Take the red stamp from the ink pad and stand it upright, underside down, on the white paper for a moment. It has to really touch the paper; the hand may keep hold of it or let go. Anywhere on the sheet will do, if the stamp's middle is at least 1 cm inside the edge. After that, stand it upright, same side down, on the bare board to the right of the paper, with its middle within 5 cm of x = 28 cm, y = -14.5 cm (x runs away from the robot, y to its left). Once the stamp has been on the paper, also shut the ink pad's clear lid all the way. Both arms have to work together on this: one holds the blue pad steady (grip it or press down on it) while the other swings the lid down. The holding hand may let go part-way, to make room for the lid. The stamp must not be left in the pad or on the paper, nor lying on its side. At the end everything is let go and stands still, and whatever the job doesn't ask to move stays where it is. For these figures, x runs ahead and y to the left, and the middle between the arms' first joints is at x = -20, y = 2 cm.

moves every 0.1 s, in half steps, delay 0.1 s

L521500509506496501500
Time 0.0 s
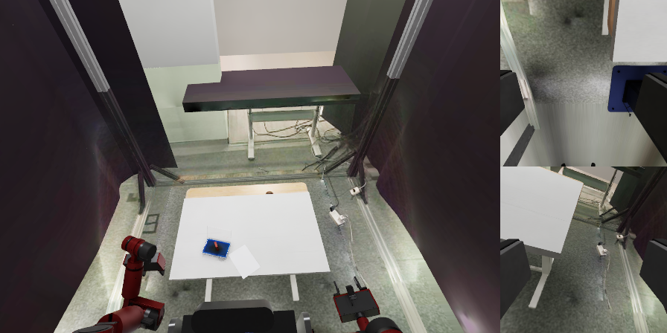C545 R596778348498537593595472513078e597746215 L378780360502600499600498503078e377758315

L541500519510494503500
L572502531515492504500
L595502542521486505500
L606502544522486504500
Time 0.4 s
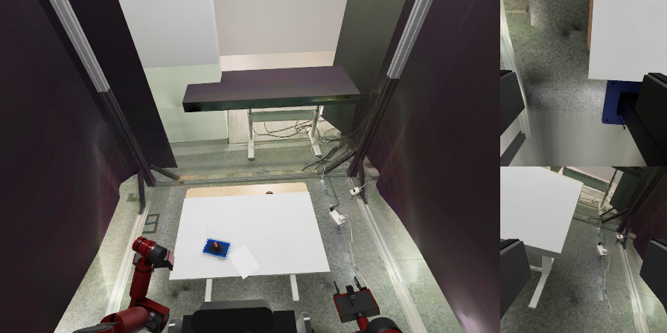C545 R596778348498537593595472513078e597746215 L389780366499600509600501510078e383759315

L609502544524486505500
L611504543522486506500
L612504545522488506500
L609502544524488505500
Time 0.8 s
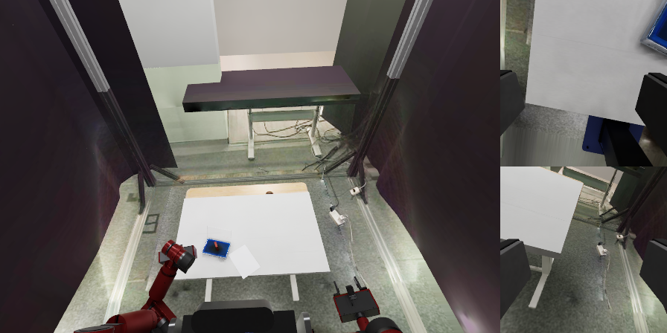C545 R596778348498537593595472513078e597746215 L413780377492596527597502522078e397759314

L609502544524486505500e569486497
L604502541521486505500e567478501
L600500539519488506500
L579498534516490505500
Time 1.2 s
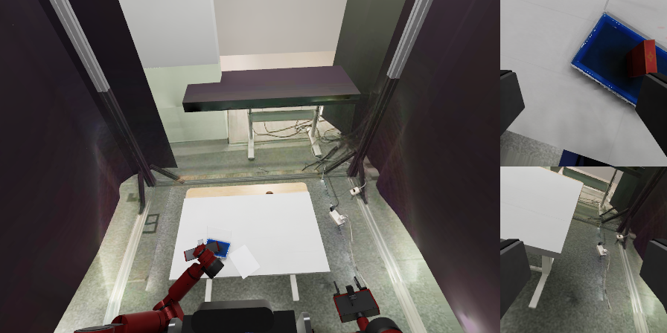C545 R596778348498537593595472513078e597746215 L435781387484589542594501534078e410755315

L566498526512492503500
L546500519510494503500
L531498512507496502500
L516500505
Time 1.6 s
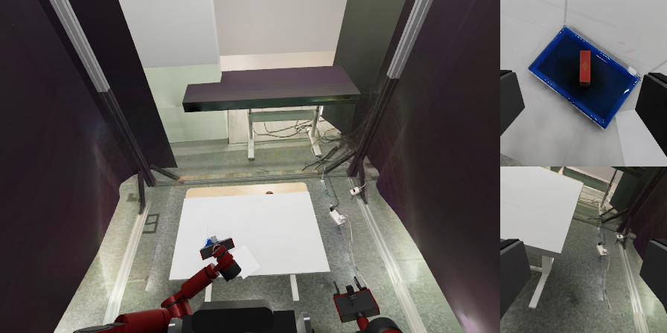C545 R596778348498537593595472513078e597746215 L449780392478584550592500540078e418750316

Le493498508
Le490500507
L497498502
hold
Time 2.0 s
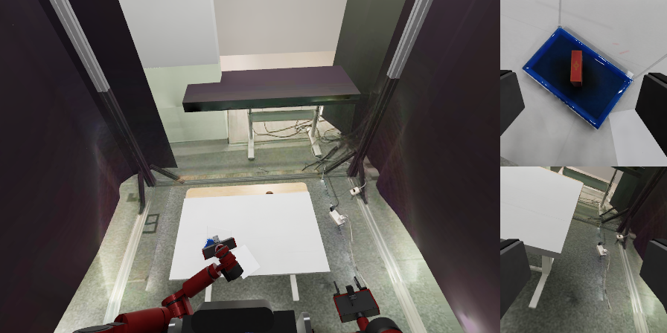C545 R596778348498537593595472513078e597746215 L449780392478584550592500540078e419749317

hold
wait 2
L495510506510500503487
L489520513520500507487
L485532513523500511478
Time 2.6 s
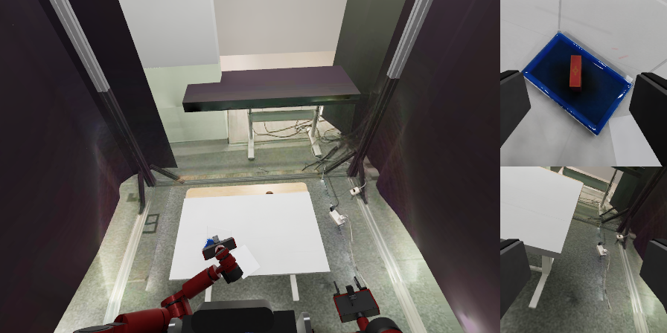C545 R596778348498537593595472513078e597746215 L449781394477580555592499540068e417751316

L485536516527498513480
L484540519520498510478
L486544518513500508483e498520474
L489532515509500506487e507518473
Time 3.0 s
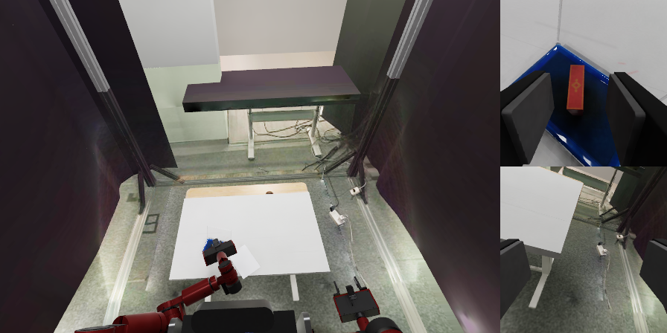C545 R596778348498537593595472513078e597746215 L446788398471568568592499540034e413756313

L495530506505500504490
L496514505504500502480
L497504500500500500482
hold
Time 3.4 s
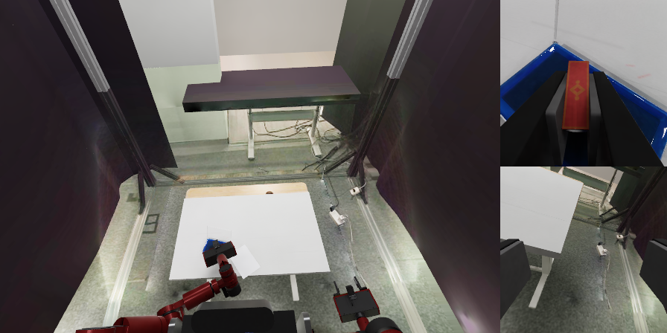C545 R596778348498537593595472513078e597746215 L445793400470564570592500540010e413758310

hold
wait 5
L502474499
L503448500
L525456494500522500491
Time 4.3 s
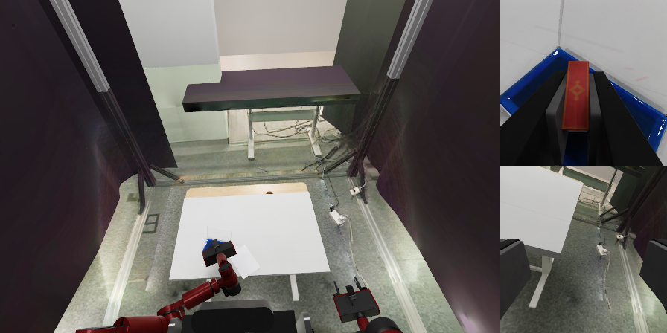C545 R596778348498537593595472513078e597746215 L444789400469564570592500540010e413759310

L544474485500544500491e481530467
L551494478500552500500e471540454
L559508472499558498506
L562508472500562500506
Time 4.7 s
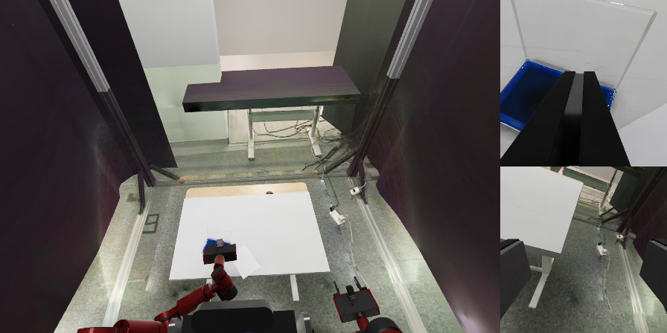C545 R596778348498537593595472513078e597746215 L457784396500564577600500500000e409763305

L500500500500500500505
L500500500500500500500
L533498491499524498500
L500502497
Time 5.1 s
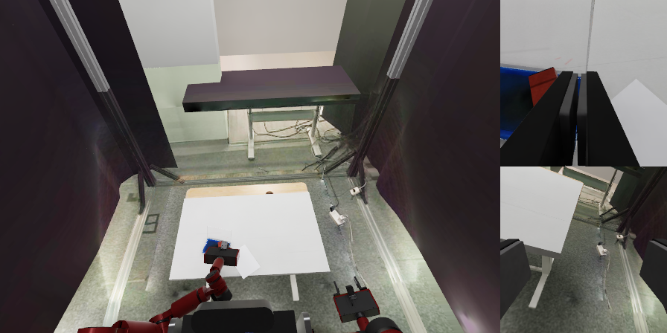C545 R596778348498537593595472513078e597746215 L461785394509564576599500488002e404765304

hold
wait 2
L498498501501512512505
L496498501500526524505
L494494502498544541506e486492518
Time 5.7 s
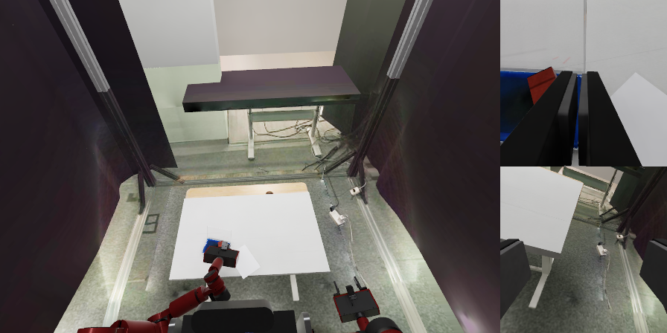C545 R596778348498537593595472513078e597746215 L461785394511565575598506480003e402764306

L491492504496560552505e486486525
L492492503496562552505
L489490505498564556505
L489490508498566558509
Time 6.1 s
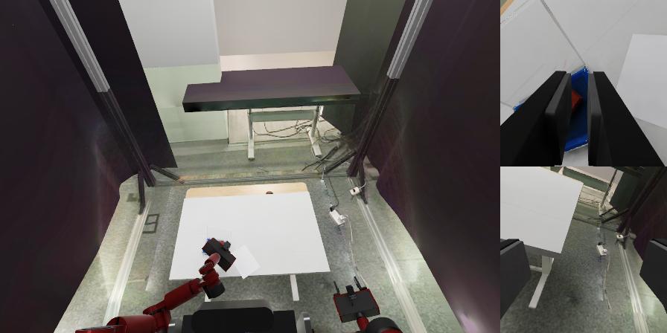C545 R596778348498537593595472513078e597746215 L460784394516574566568540439011e398760313

L487490509498564558508e499466540
L487490509500564557510e513472528
L495496504496564555508
L490496507498564558510
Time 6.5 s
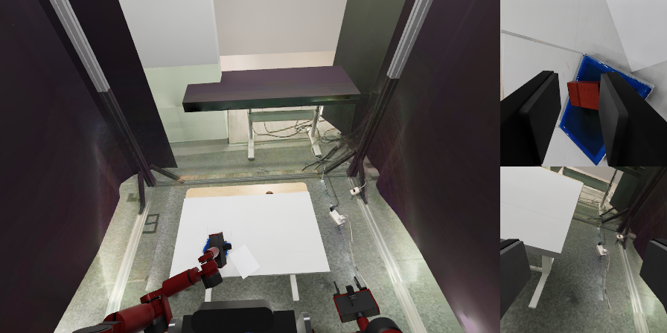C545 R596778348498537593595472513078e597746215 L457784394511583555497555417028e396751324

L487494509500564557508e512462531
L486496508498564558510e520470520
L494502502495564558508
L492500506497562554508
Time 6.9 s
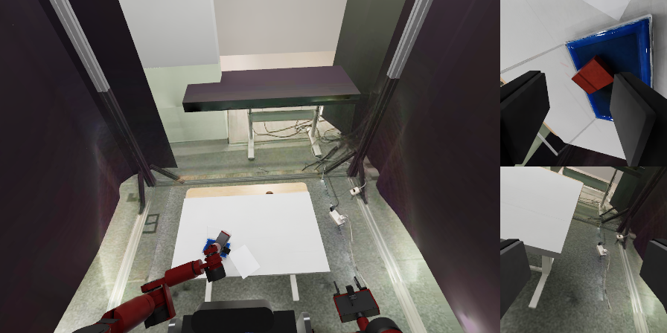C545 R596778348498537593595472513078e597746215 L455784395498587550434536434044e398743330

L490498507499558553506e529494499
L495502504497548544506e532506489
L500504500496540532500
L497502500498528524500
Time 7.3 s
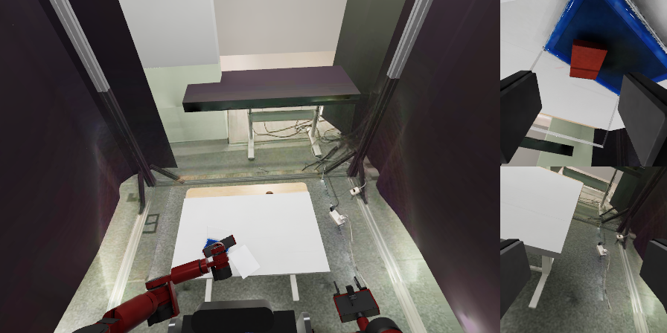C545 R596778348498537593595472513078e597746215 L453784396489585551408510463054e402741331

L496500501500516517500e516510488
L500502500500508507500e513512488
L505504496
hold
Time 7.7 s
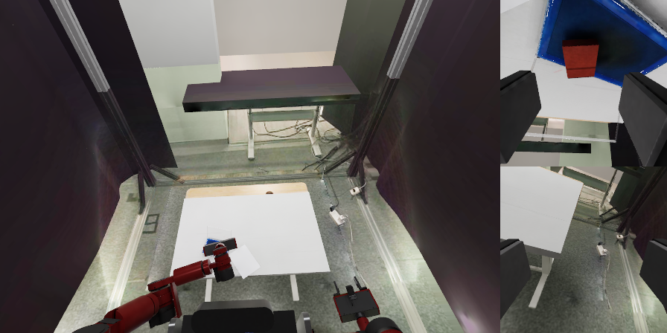C545 R596778348498537593595472513078e597746215 L452785396486584552403500474054e404742330

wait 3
L497522510501498494496
L494542519503498488500
L492542516503498490494
L491536511502498493495e505538469
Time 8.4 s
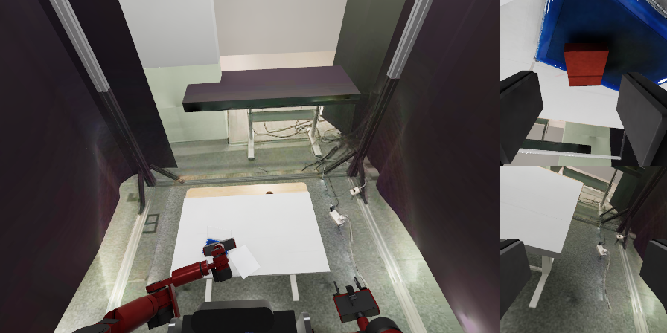C545 R596778348498537593595472513078e597746215 L452790399491584553404506473050e402744329

L493528508502498496495e517536465
L500528497
L500512500497500500478
L500504500500500500479e508504494
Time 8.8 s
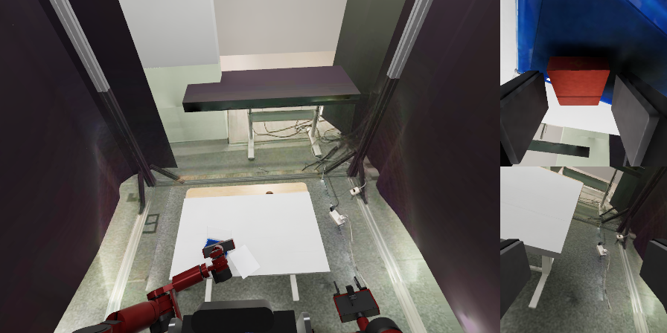C545 R596778348498537593595472513078e597746215 L451795401492584554404509473038e403749324

L501500502500500500493e507506492
L503502498499500498493
L502500499500500500492
hold
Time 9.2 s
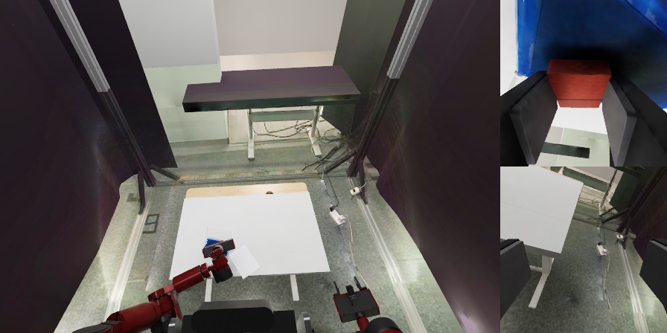C545 R596778348498537593595472513078e597746215 L451795401492584554404509473031e404750323

hold
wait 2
L501474494
L505450489
L516448488510480483490e529518472
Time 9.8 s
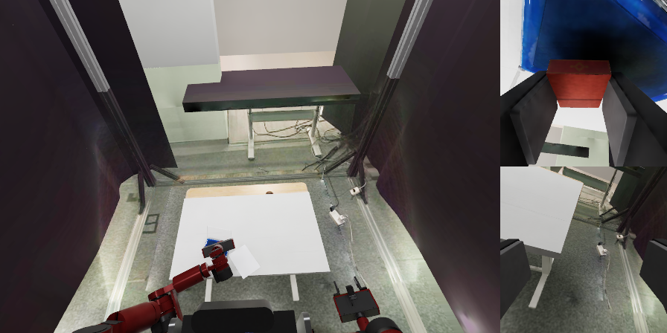C545 R596778348498537593595472513078e597746215 L451790399492584553404508472031e405751322

L522454486521458467490e541536448
L531478478523448456490
L535486480525444450490
L534496478523446444490
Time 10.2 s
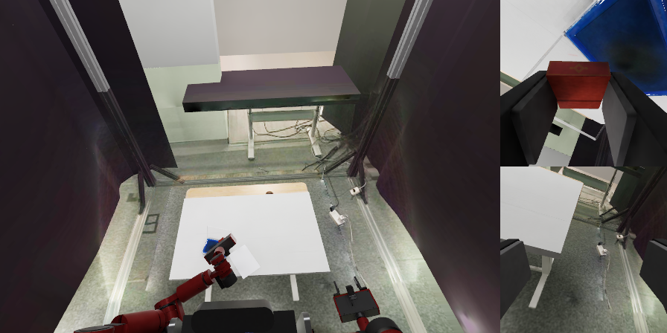C545 R596778348498537593595472513078e597746215 L456783397493576565425539447031e411756314

L534502478522450439490e531538423
L534508478516454434490e526534424
L534512475510458429490
L531510478504462428490
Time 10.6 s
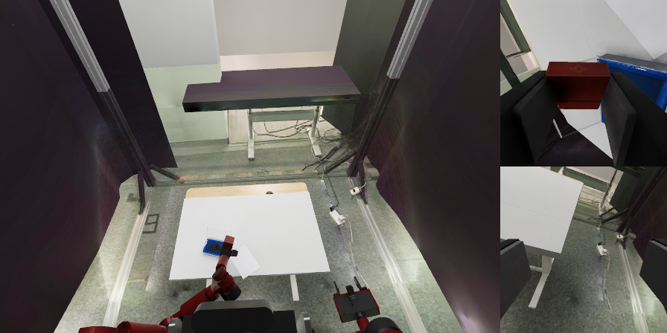C545 R596778348498537593595472513078e597746215 L464782393504564576486576436031e417764297

L531514478500466426490
L530516480496468424490
L529518479492472424490
L529520479485476425490e489514458
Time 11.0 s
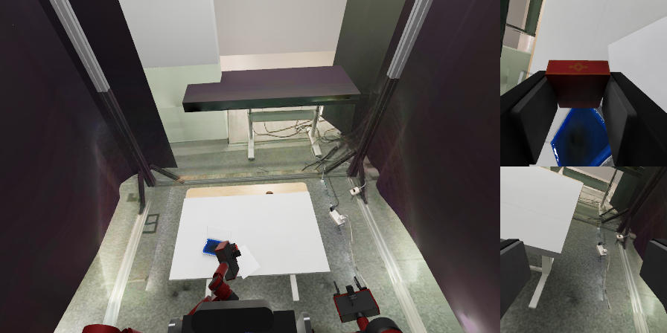C545 R596778348498537593595472513078e597746215 L471783390520559578540568439031e418767286

L529522479481478423490e482514466
L525518484475484429490
L524522482469490434490
L519524489476490450490
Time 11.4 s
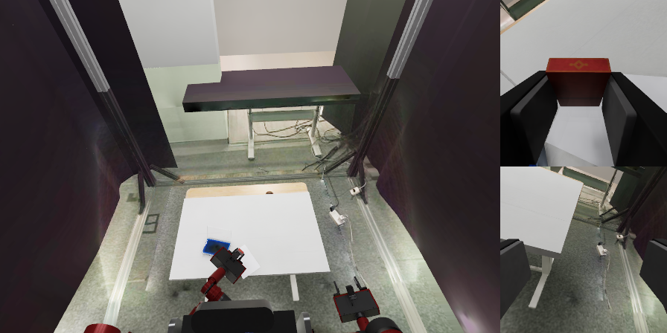C545 R596778348498537593595472513078e597746215 L478787386542554573576522439031e416770278

L511534492485494469490e473510497
L505534494492498486490e466512505
L497536500
L500520500
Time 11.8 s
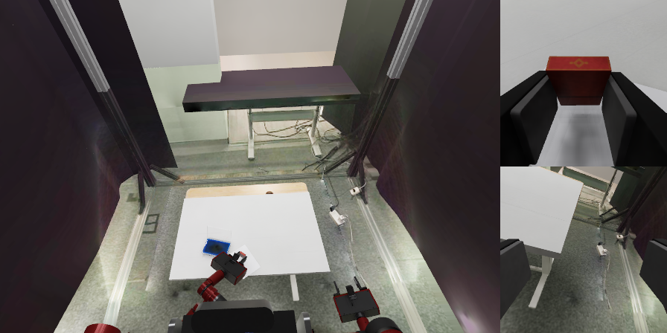C545 R596778348498537593595472513078e597746215 L480794385550552569581500441031e413771277

L499504498
hold
hold
hold
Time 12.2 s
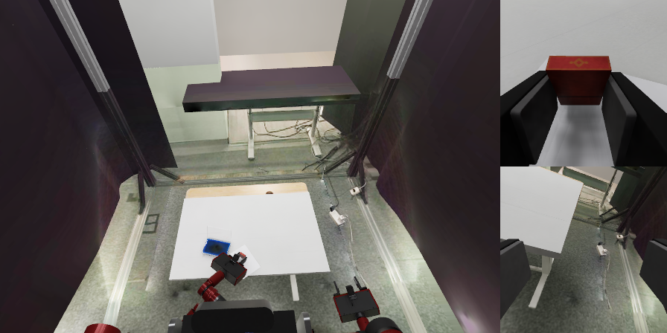C545 R596778348498537593595472513078e597746215 L480795385550552569581500441031e413771277

L500504500
L500506500
L500506500
L500504500498498501490
L500504500
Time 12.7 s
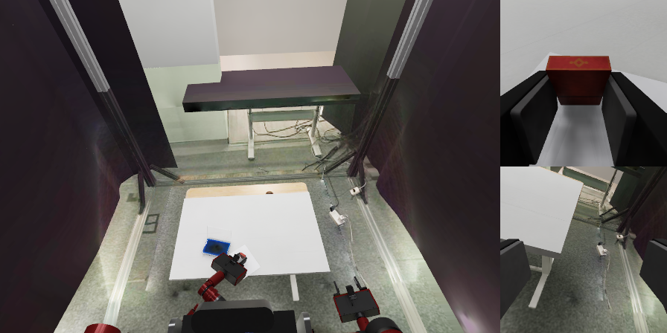C545 R596778348498537593595472513078e597746215 L480796385550552569581500441031e413771277

L500504500e484504512
L500506500e481506514
L498506501
L500500500
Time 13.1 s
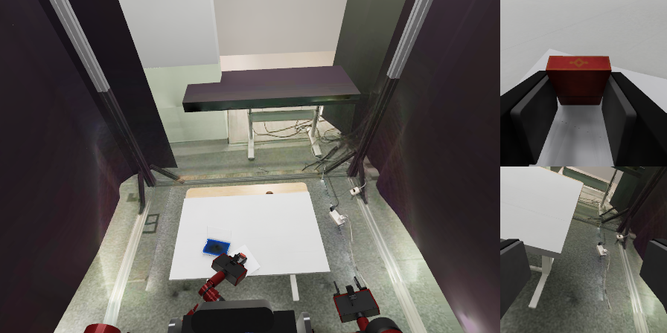C545 R596778348498537593595472513078e597746215 L480797385550552569581500442031e411772278

L500500500
hold
hold
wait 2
L503480500
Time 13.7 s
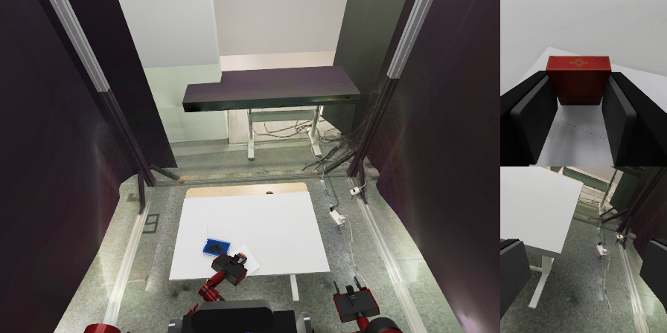C545 R596778348498537593595472513078e597746215 L480797385549552569581500442031e411772278

L503458500
L546462506502514499490
L587476511502528499490
L601486516501532502490
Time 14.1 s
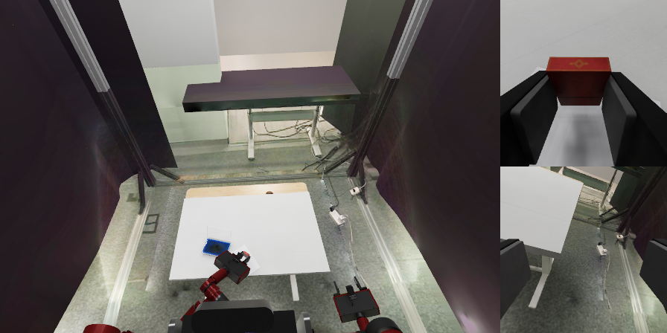C545 R596778348498537593595472513078e597746215 L490791385557553563575499433031e413769286

L609492517501534502490
L603492516503532500490e512454595
L593492516503528500490e516446590
L571504513501522502490
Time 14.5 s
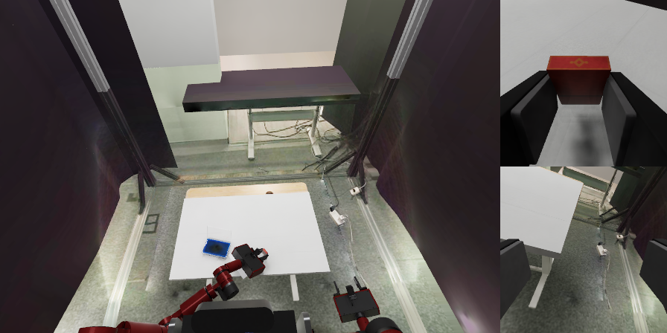C545 R596778348498537593595472513078e597746215 L510791387569553549558499419031e415762302

L554510510501516502490
L529520506501508502490
L508524504
L500520500
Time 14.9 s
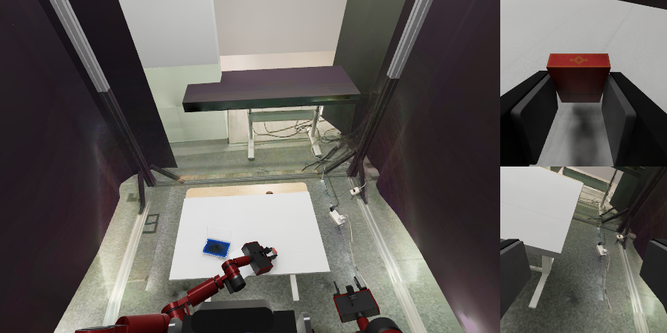C545 R596778348498537593595472513078e597746215 L520795389573553543550500414031e419754311

L500512500
L500506500
hold
hold
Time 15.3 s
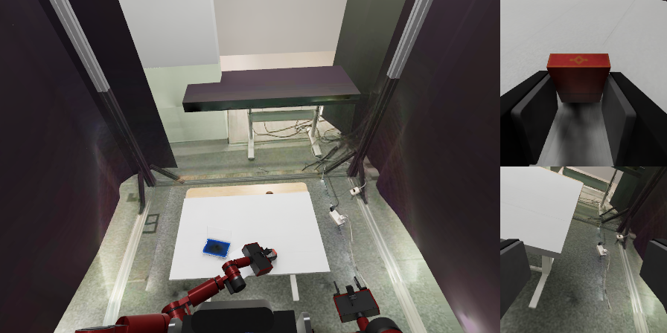C545 R596778348498537593595472513078e597746215 L520797389573553543550500414031e419754311

hold
L500502500
L500504500
L500506500
L500500500
L500500500
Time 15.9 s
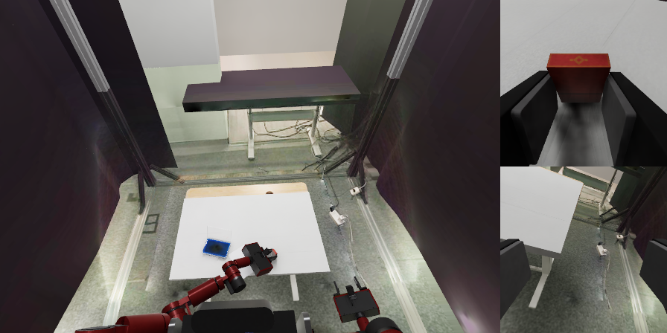C545 R596778348498537593595472513078e597746215 L520797389573553543550500414031e419754311

hold
L499500498
hold
L500500500500500500520
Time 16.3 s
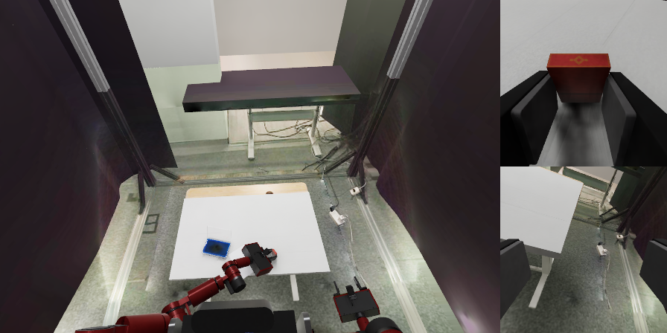C545 R596778348498537593595472513078e597746215 L520797389573553543550500414031e419754311

L500500500500500500520
L500500500500500500508
hold
hold
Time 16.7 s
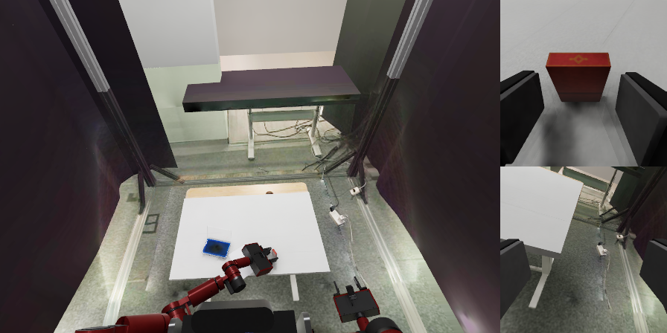C545 R596778348498537593595472513078e599746216 L520797389573553543550500414050e418755311

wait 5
R474500504498494501500 L489478495
R449500508495488504500 L479456488
R412496512495480506500 L456434480495500506500
R384494518493472508500 L436414477491500514500
R374494520491470509500e604542595 L418422503489490518495
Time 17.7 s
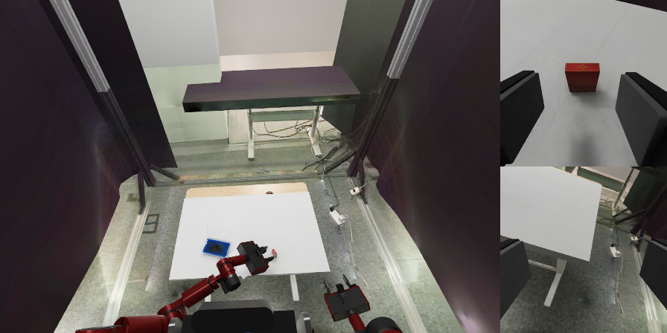C545 R581779350486541590594477525078e605749221 L512786385570558541550500413050e414757311

R371492520491468509500e592550616 L404438525484480519495
R371492520495466506500 L402460552482472516489e500474530
R373490523496470508500 L401482572481464514490e503466535
R373490523494470509500e508548637 L403488573481460514487
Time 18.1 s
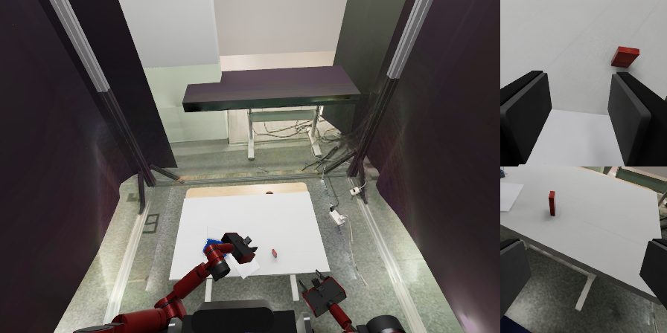C545 R553779354463546581587487547078e619760243 L491776392554573542565496424038e411753317

R372488521493470510500e503538646 L402488576481462514489
R376488523493470508500 L402490576481462514487
R373488526494472509500 L399490576482462516489
R373490526494472509500 L404488572483464515489
